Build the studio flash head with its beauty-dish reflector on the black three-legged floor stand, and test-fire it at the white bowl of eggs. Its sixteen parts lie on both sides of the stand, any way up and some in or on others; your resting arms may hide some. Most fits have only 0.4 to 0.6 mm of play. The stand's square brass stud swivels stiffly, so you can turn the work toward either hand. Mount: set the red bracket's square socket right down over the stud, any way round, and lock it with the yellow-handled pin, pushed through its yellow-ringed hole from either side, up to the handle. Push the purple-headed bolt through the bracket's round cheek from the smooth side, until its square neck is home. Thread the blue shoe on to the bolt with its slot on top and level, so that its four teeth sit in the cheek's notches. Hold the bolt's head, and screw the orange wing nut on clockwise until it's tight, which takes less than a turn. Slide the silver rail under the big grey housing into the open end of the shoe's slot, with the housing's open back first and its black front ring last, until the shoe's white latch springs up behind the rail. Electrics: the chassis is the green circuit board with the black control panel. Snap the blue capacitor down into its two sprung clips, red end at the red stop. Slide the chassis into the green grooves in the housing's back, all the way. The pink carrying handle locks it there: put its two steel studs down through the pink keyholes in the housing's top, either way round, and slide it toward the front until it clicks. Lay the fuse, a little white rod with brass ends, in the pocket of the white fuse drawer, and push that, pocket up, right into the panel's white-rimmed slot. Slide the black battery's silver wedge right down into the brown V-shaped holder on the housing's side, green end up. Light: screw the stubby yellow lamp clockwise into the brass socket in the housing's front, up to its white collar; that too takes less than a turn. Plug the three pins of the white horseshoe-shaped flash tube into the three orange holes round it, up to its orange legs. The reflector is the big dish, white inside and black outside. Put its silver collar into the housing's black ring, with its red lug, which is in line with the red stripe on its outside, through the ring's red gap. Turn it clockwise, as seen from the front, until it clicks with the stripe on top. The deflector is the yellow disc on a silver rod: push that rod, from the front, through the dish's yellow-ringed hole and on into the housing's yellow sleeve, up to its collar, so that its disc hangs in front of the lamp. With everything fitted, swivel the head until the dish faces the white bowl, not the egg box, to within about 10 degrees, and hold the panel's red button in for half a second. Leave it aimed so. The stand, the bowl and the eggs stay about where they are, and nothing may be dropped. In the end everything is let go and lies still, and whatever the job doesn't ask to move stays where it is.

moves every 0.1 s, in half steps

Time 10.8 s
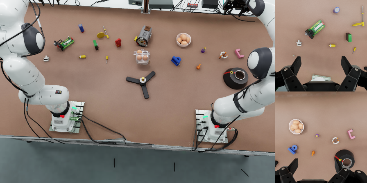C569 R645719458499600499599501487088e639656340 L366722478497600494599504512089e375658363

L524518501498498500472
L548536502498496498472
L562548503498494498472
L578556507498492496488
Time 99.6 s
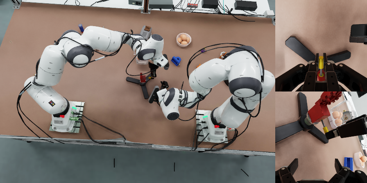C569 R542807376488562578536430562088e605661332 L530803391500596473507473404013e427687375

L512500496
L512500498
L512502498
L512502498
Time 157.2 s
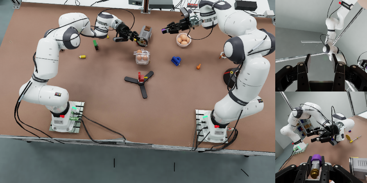C569 R544754456405524480493544589027e627673370 L501752438561472426575549544050e395714409

L521496513455480530500
L524494509455480530500
L526492507455480530500
L528492505455480530500
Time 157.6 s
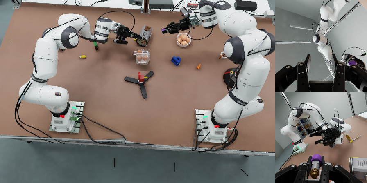C569 R544754456405524480493544589027e627673370 L506754443572464441564567538050e394712408

L530492503453480530500
L530494503453482530500
L532496501453482528500
L532498499453482528500
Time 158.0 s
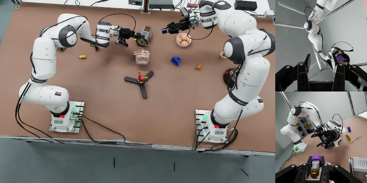C569 R544754456405524480493545589027e627673370 L512754447582461458552581526050e393707407

L532500499453482526500
L534500497451482526500
L534500497451482524500
L534500495451482524500
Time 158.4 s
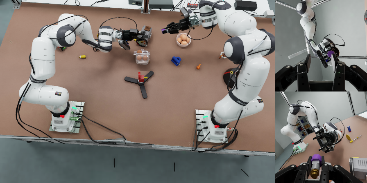C569 R544754456405524480493545589027e627673370 L519756451589461477542590509050e393703405

L532500493451482522500
L532500493451484522500
L532500491451484520500
L530500489453484518500
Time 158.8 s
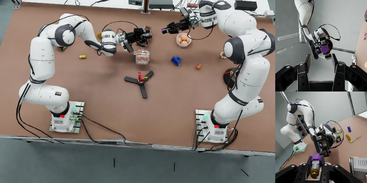C569 R544754456405524480493544589027e627673370 L527757454593463496536593489050e394699403

L527498487455484518500
L523498485459486516500
L519496483463488514500
L513494483466492511500
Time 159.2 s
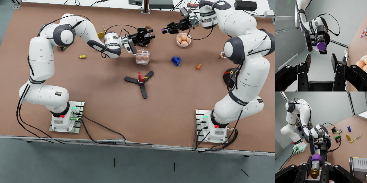C569 R544754456405524480493544589027e627673370 L532758456594468512534590472050e396697402

L509494482468492511500
L509492482474494511500
L509490480482496511500
L505490480488500508500
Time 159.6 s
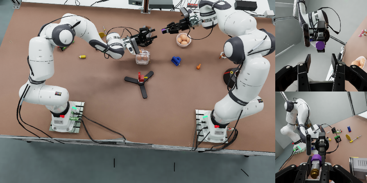C569 R544754456405524480493544589027e627673370 L535758456594472520534586462050e396695401

L505490480494502508500
L507490482496502508500
L511488482500502508500
L511486484500502506500
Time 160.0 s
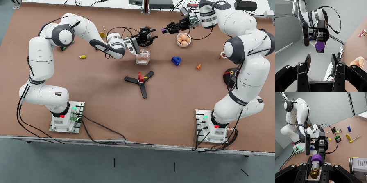C569 R544754456405524480493544589027e627673370 L536758456594473522534585460050e396695400

L509486484502502506500
L507488484502502506500
L505490484502502506500
L503492484502502508500
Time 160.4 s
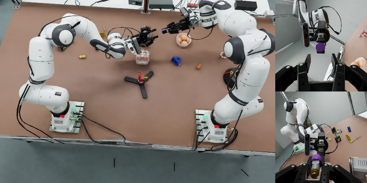C569 R544754456405524480493544589027e627673370 L537757456594473522534585460050e397695400

L503492484502502508500
L503492484502502506500
L499492486
L496496488
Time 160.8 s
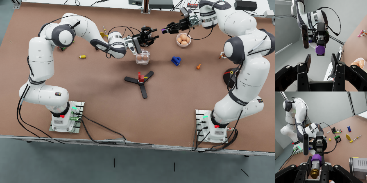C569 R544754456405524480493544589027e627673370 L538756455594475521532586460050e398693399

L494502492
L492504496
L494506502
L494504504
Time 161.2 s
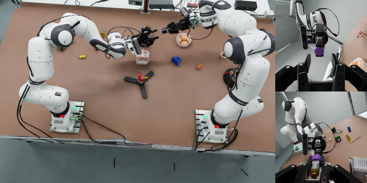C569 R544754456405524480493544589027e627673370 L538756454595476521531586460050e397692398

L496500504
hold
L500496502
L500496500
L500496500
L500496500
hold
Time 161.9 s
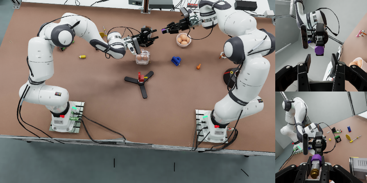C569 R544754456405524480493544589027e627673370 L537756454595476521531586460050e397692398

hold
hold
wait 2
L506498502514498503500
L512496504528494507500
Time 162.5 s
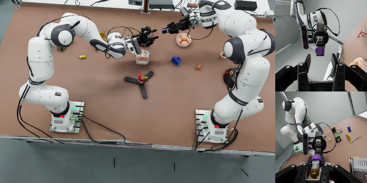C569 R544754456405524480493544589027e627673370 L537756454595475521531587462050e397692398

L518494505540490508500
L526492505548488510500
L530492505551486512500
L534494505553486512500
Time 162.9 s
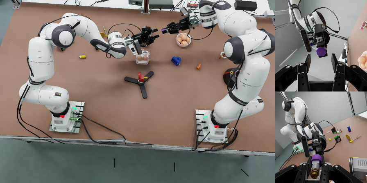C569 R544754456405524480493544589027e627673370 L539755455594475521529594483050e399692398

L536494505553486512500
L536494507553486514500
L534494507551486512500
L532494507549486512500
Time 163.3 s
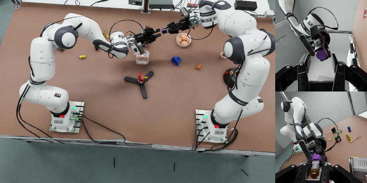C569 R544754456405524480493544589027e627673370 L542754455594474521525597508050e402692397

L526496507538490510500
L526496507538490510500
L526498507539490512500
L524498505534490511500
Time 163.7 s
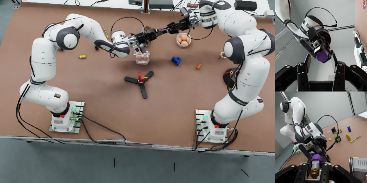C569 R544754456405524480493544589027e627673370 L545752456594474520520594526050e404692396

L520500503524492509500
L518502501514496507500
L514504501508496506500
L512506502506498506500
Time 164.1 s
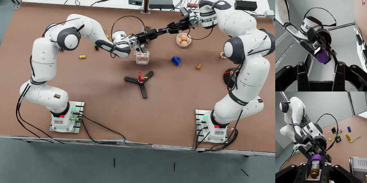C569 R544754456405524480493544589027e627673370 L545752456594474520519593532050e405692396

L512506502506498506500
L512506502506498506500
L512506502504498504500
L510504502
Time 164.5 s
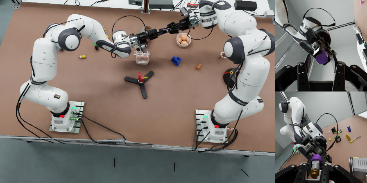C569 R544754456405524480493544589027e627673370 L547752456595475520517592534050e406692395

L506504502
hold
L498502502
L496502502
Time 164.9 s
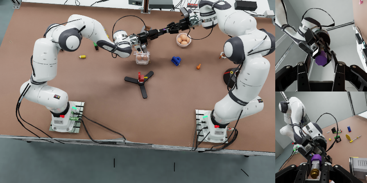C569 R544754456405524480493544589027e627673370 L547753456595475521516592535050e407692395

hold
L498500500500500500460
L498500500500500500460
L498500500500500500460
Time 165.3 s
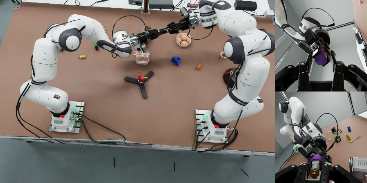C569 R544754456405524480493544589027e627673370 L547753456595475521516592535045e407692395

L498500500500500500460
L498500500500500500460
L498500500500500500460
hold
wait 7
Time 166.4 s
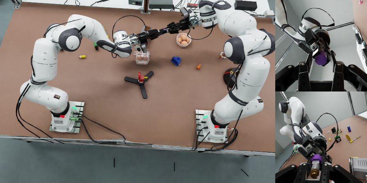C569 R544754456405524480493544589027e627673370 L547753456595475521516592535045e406692395

L498500500500500500514
L498500500500500500505
L498500500500500500505
hold
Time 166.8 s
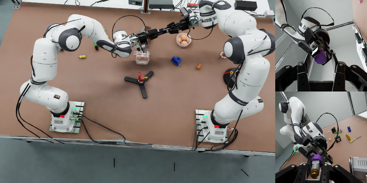C569 R544754456405524480493545589027e627674370 L547753457595476521516592535050e406692395

L502500496
L504500492
L504500492
L504500494
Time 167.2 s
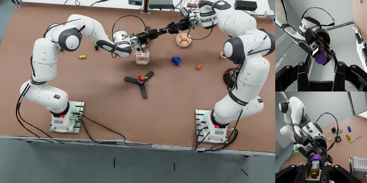C569 R544754456405524480493545589027e627674370 L547753456595475521516592535050e406692395

hold
hold
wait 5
L500500500486504497506
L502500500472508493506
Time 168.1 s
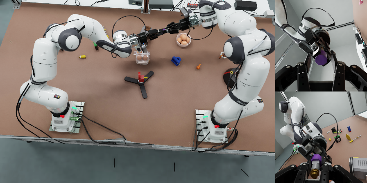C569 R544754456405524480493545589027e627674370 L547753456595475521517593532053e406692395

L502500500460512490506
L502500502452512490500
L502502504449514488500
L504504504449514488500
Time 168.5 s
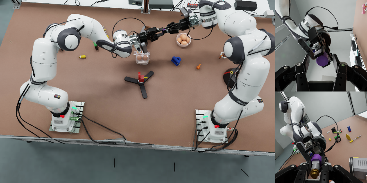C569 R544754456405524480493545589027e627674370 L547752456595476521522597511056e405692395

L504506504449514488500
L504508504447514488500
L504508506447516486500
L506508506447516486500
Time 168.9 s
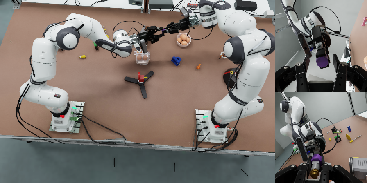C569 R544754456405524480493545589027e627674370 L548751455595476521527595485056e404693396

L506508508447514486500
L506508510449514486500
L506506510464510489500
L506504510478506493500
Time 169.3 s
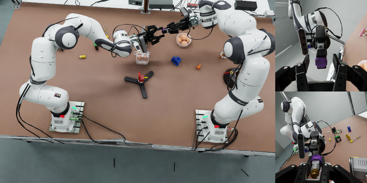C569 R544754456405524480493545589027e627674370 L548752455595476521530588464056e403694397

L506506512488504494500
L506506512492504496500
L506506512494502496500
L506506512494502496500
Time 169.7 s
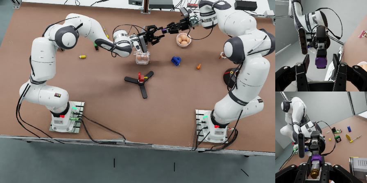C569 R544754456405524480493545589027e627674370 L548752455595476521530587461056e403694398

L506506512496502496500
L506504508
L504504506
hold
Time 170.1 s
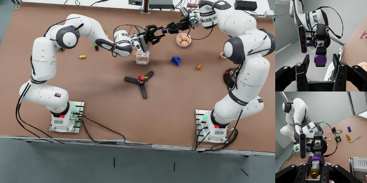C569 R544754456405524480493545589027e627674370 L548753457595475521532586460056e403697399

hold
L500496496
L500496496
L498498496
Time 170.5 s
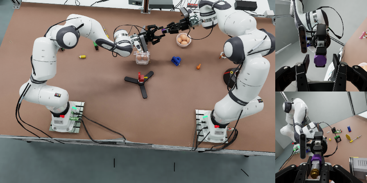C569 R544754456405524480493545589027e627674370 L549752457594475521532586460056e403697400

L498498496
L498498496
L498498496
L498498496
L498498496
L498498496
L498498496
L498498496
L498498496
L498500496
L498500496
L498502498
L498502498500500500460
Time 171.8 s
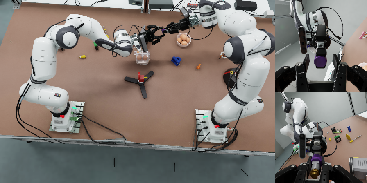C569 R544754456405524480493545589027e627674370 L549752456595475520531586460056e403697399

L498502500500500500460
L498502502500500500460
L498500504500498500460
L498502502500500500474
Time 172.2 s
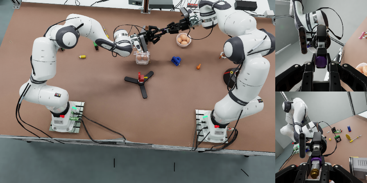C569 R544754456405524480493545589027e627674370 L549752456595475520531586460027e403696399

L498502502500500500474
L498502502500500500474
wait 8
R500498500500500500516
R500498500500500500516
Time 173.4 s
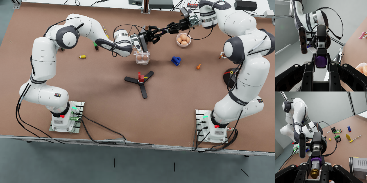C569 R544754456405524480493544589029e627674370 L548752456595475520531586460027e403696399

R500498500500500500516
R500500500500500500510
L508490492
L510490492
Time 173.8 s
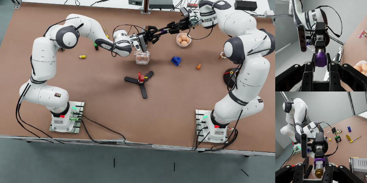C569 R544753456405524480492544589042e627674370 L547754457595476521531586460027e402696399

L510490492
L508490494
L506492496
L504494498
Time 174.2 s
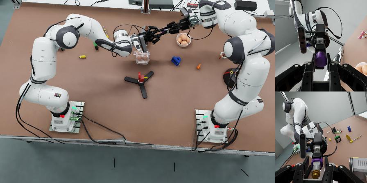C569 R544753456405524480492544589042e627674370 L548753456595475520531586460027e403696399

hold
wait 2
R526494505 L472504495502498502490
R553488512 L443508484506500506490
R567484513 L427510479508500506490
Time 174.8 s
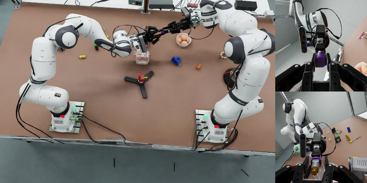C569 R547753457405523481493545589042e628673370 L546753455595476520531586460027e401695399

R570484507506498490518 L411508466512500510490
R562488495511496480518 L404506452514500509490
R551490486515494471517 L401504440516502511490
R533490481513494475505 L422500445514502509490
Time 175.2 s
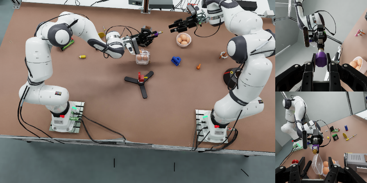C569 R556751459406529481494541591060e631672368 L534755451596478519527589464027e395688397

R519498467515496471500 L424500441512504510490
R506510452515498469500 L425500437512504510490
R499520434515498465500 L421502429514504509490
R497518438511500470500 L434500443512502508490
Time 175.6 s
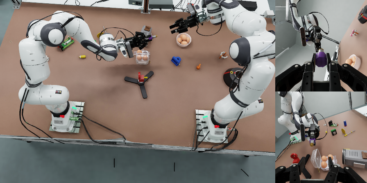C569 R556751455410540482497535593060e630668363 L524756444597482517523591467027e390681392

R491518426513498469500 L431502439514502507490
R487522418513500469500 L429502437514502505490
R480526409513498467500 L425504429514502507490
R483522419511500472500 L438502440512502506490
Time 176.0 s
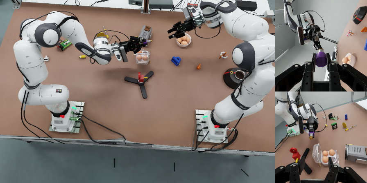C569 R552754447416551484500530595060e629663354 L515758436597484516520593470027e386675388

R479522417511498472500 L435504439514502505490
R477522417511500472500 L435504437514504505490
R472526411511498472500 L431508431514504505490
R479522425509500476500 L442504442512502506490
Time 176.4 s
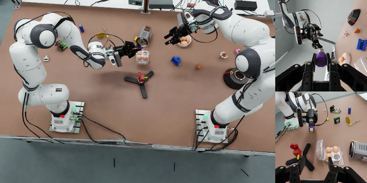C569 R546758437422560485501525597060e628659346 L507761427598486514517595473027e384671384

R479522423509500476500 L442508440514502505490
R477524425509500476500 L441510436514502505490
R473526419511498474500 L437514429516504505490
R479520433509498478500 L448510444514504503490
